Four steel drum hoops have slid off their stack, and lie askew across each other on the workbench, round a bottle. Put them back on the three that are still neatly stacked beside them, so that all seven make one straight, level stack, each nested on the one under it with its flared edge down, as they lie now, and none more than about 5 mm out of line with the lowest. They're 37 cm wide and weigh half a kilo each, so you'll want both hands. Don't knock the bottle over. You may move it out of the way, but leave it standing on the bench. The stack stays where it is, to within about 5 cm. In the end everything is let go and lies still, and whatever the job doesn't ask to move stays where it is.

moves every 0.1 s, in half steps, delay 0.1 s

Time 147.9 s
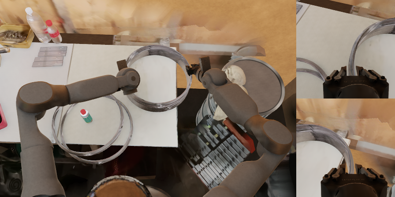C566 R560789427480571567595498530027e611707299 L476790402487587547595497531027e410689327

R456468473 L462462475
R422488449498500500500 L432480449504502501500
R402496435496500497500e498500502 L415484435506504501500
R384500423e492504509 L405490423504504501500
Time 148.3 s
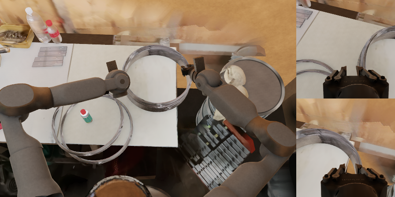C566 R551784420483572567596497528027e612705298 L464783396487585551595496532027e397684321

R382498425498498498500 L408488424506504499500
R382500425 L408486424506502499500
R376500424498496500500 L407488421504502499500
R384500423498498498500 L408488426506504499500
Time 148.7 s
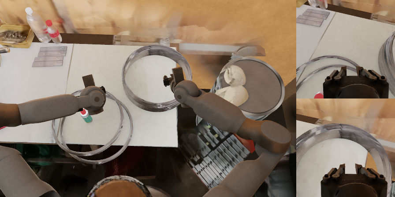C566 R529784406485573567596495527027e608708300 L442781381487583555595495531027e376681305

R384500423 L407494423506504499500
R382500423496498499500 L409498422504502499500
R384500423 L406500425504502499500
R389496432 L413510433506502499500
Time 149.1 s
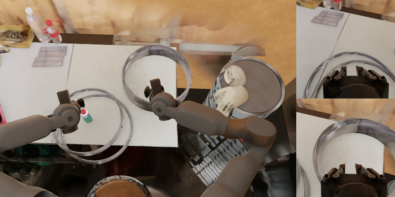C566 R507784391487574566596494527027e599713307 L421780367487580559595494529027e358683279

R398502434498498500500 L417522434
R408508438 L424546439502500498500
R411514441498498498500e427542523 L425568445504500499500
R417540442e424550514 L426582441502500498500
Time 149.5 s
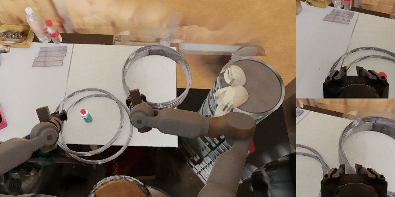C566 R488784378487575565596493527027e586719313 L404786355488577563596492527027e350688252

R417558446496500499500 L421582444502498500500
R437562454 L433566457502498500500
R453548467 L447550468
R479528484 L470526484
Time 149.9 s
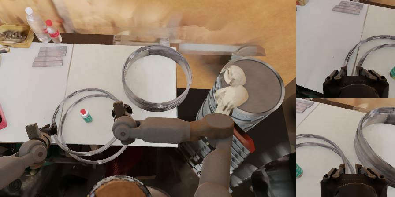C566 R473793368488576564596493527027e573727315 L390800345489575565596491527027e350690239

R493512495 L487510493e502508490
Le501508492
hold
L499498504
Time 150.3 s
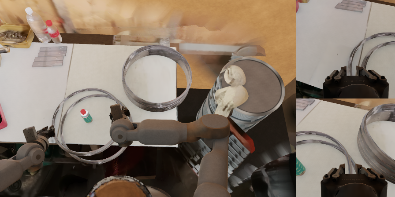C566 R471796367488576564596493527027e570729315 L388803343489576564596491528027e350690237

hold
hold
hold
hold
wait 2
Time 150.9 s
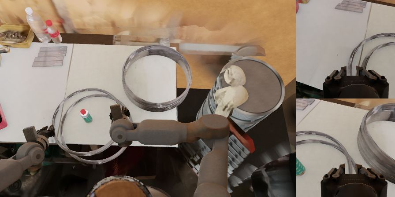C566 R471796367488576564596492527027e570729315 L388802344489575565596491528027e350690238

hold
R502518498 L500518498
R505536497 L500536498
R507546493 L501546494
R507544495 L501544494
R506528499498502498472 L501526494500500502473
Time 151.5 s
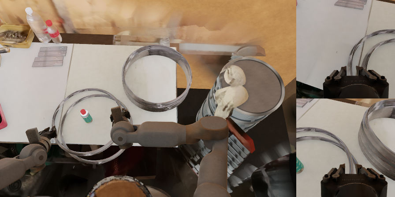C566 R471802366488576564596493527027e570731314 L388809344489575565596491528027e350689245

R504512499498500498472 L499510496500500502473
R500500500500500500484 L500502498500500500483
R502500500500500500493 L498500500500500500492
R502500500500500500493 L498500500500500500492
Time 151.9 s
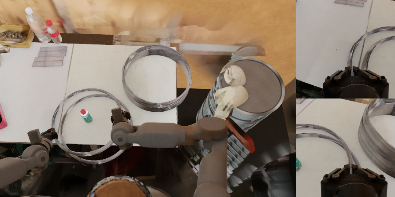C566 R472805366488576564596492527007e570732314 L388811343488575565596491528008e350689248

R502500500500500500493 L498500500500500500492
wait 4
R504472503 L502472500
R506444503 L504444503
R526414523506502503493 L524412523506500501492
R544402537507502505493 L542396536507500503492
R559404546506502503493 L557396543506500503492
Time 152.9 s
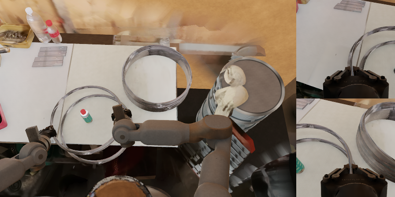C566 R474794367487576563596494527007e574727315 L391799344487575564596493527008e350690240

R564410549506502503493 L563402546506500503492
R578430559507502505493 L577418557507502505492
R591446566507502507493 L590432564509502506492
R603464570507502505493 L599452567507504505492
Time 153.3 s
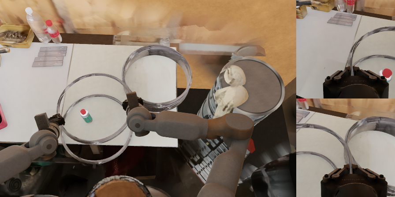C566 R488779376484574565596496527007e589719312 L404783354484573566596495528008e351688253

R606474573507504505493 L602464572505504505492
R608488573506504503493e568484452 L604480574505502505492
R610494576e558486454 L606488575506502503492
R608500573 L604498574
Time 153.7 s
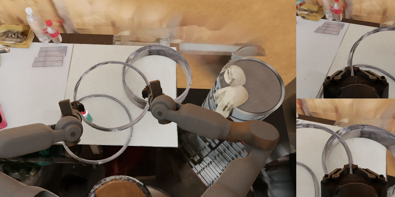C566 R509776390482571568596498527007e604713303 L425777368482571569596497527009e362681286

R610500576 L604498576
R610500578 L603500578e599492602
R610502578 L603502578e603496591
R608504575 L603504580
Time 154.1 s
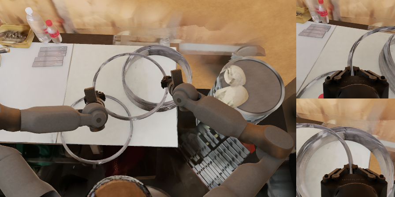C566 R530778404482571568596499527007e612709296 L447779382483570569596498527009e381680310

R608506575 L603506580
R606508573502504500493 L599506578502502500492
R602508572 L598504575
R581512558e493482513 L576512559e587500535
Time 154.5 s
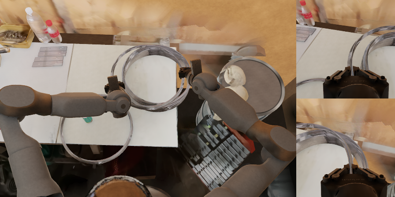C566 R551781418482571568596499526007e614707295 L468781397483570569597499525009e401683323

R559518544e491484517 L555518545e571498525
R526510525 L520508526
R508498512 L504498511
R499494506 L497496504
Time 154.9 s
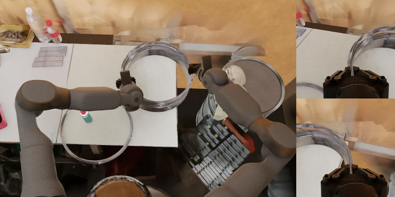C566 R561784425483571568597499525007e613705296 L477784404484570569597498525009e413684328

R499494506 L497496504
R499494506 L497496504
R501494504 L499496504
R501494504 L500498502
R502496502
R502496502
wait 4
R502506502498500500493 L500506500
R502510502 L498512502498500500492
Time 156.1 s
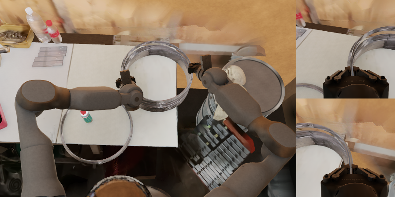C566 R561783425483571569597499525007e613705297 L477784404483570570597498525009e413684328

R502512500 L498514502
R500514498 L498514498
R500518498e494486509 L498516498e512490502
R500516498e496482511 L498514498e514486503
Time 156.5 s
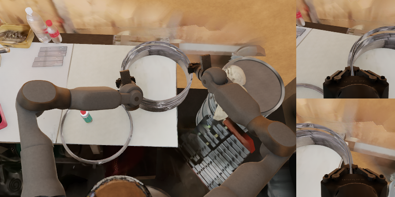C566 R561785426483571568597499525007e612705297 L477786405484570569597498525009e414684328

R502510498 L500508500
R502510498 L500508500
R502510498 L500508498
R500510498 L498506498
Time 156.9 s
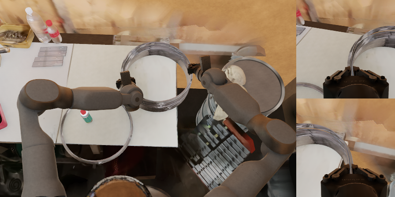C566 R561786426483571568597498525007e612702298 L477787405484570569597498525009e415683329

R503508496498500500521e497490506 L498504498498500500520
R503508496498500500521e497490506 L500504498498500500520
R500506498498500500517 L500502498498500500516
R494512491496498499505 L503502496498500498505
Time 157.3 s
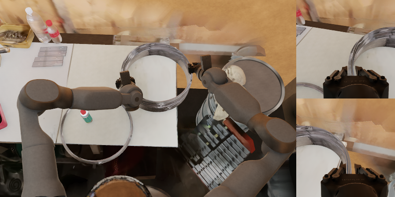C566 R562786427484571569597498524024e612701299 L476788405483570569597498526025e415683328

R493510493 L504502499
R494504497 L504502499e506494501
R496502497 Le506492501
hold
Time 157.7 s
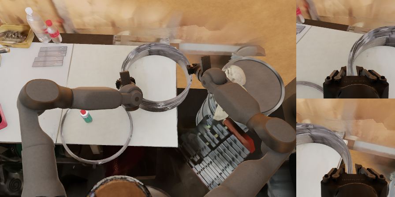C566 R562787426484572568597498525027e611701299 L477788404484571568597497526027e415683329

hold
hold
hold
hold
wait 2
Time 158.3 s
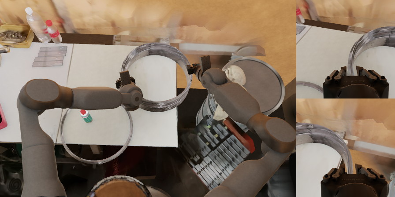C566 R561787426484572568597498525027e612701299 L477788404484571569597497526027e415682328

R496476497 L496474497
R493450495 L493450495
R475448479500502500500 L475454479500502500500
R458464462 L460474462
R423486433498502502500 L431494436496504501500
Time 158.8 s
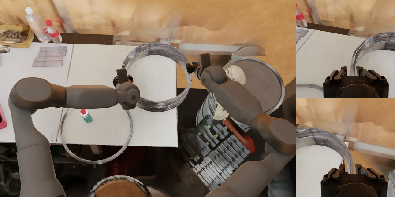C566 R558780422485573567597498524027e613699298 L473780402484571569597497525027e409677326

R408494416496504501500 L413500421494506499500
R390500402 L405506411492506499500
R391500400496500501500 L409504410494506499500
R393500400496502501500 L409502410494506499500e393500421
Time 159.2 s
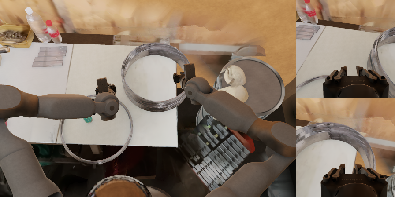C566 R541779405488574566598498520027e614700297 L454779388486573567597497523027e390673315

R388496404496502501500 L408504407492506500500e391506406
R389500400 L407504409494506499500
R388498402496500501500 L409502412494506499500
R393502400494502501500 L407504409492504499500
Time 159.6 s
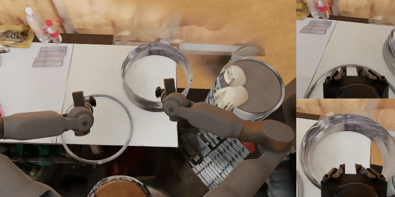C566 R521779386490576564599498517027e609704301 L433779371488575565598498519027e368674294

R392498404e439546542 L410502414494504497500
R406516415496500501500e438550535 L423504422496504497500
R418534426 L437506435496504497500
R437552443496502501500 L450526450
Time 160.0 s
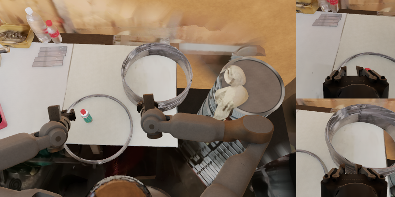C566 R502781368491578562599499515027e597711309 L414780355491577563599499516027e352682262

R449568448 L457548459496500497500
R452582450496502499500 L454584455
R449590446e437548513 L443606455496500501500
R458576455496502499500e445536512 L449598456494500501500
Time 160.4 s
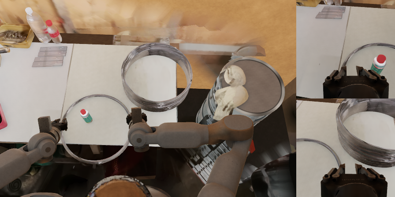C566 R490794358491579561599500514027e587721312 L405792346493578563599497514027e350692243

R470558466 L459574468
R486528485 L477538483
R497512493 L489516492
R504502503
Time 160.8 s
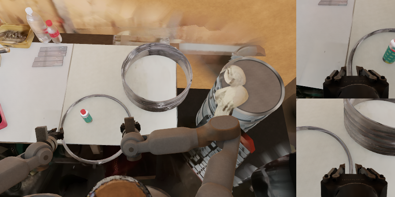C566 R484803352492580560599500514027e580726313 L399804341493579561599498514027e350693242

hold
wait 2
R502520500 L500520498
R502538500 L500538498
R503548496 L497544495
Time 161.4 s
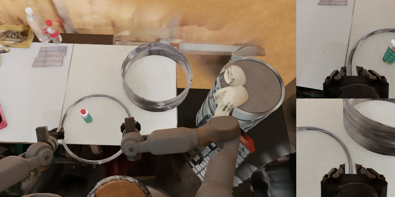C566 R485805352492579560599500513027e579727313 L399806342493579562599497514027e350691246

R500544498 L495544495
R498526498498500498473 L494526497498502502472
R498510498498500498473 L494510497498502502472
R498500500500500500484 L498500502500500500483
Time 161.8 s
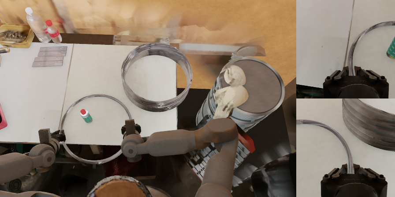C566 R485812352493580560599499513012e578729312 L399813341494579561599498513012e351685260

R500500500500500500492 L498498502502498500493
R500500500500500500492 L498498502502498500493
R500500500500500500492 L498498502500500502493
hold
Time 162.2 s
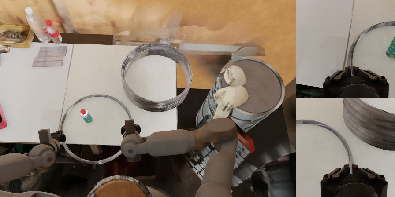C566 R485812352493580560599499513008e578729312 L399813341494579561599498513008e351686259

hold
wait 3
R504472503 L501472504
R505444505 L503444507
R515404517 L513408517
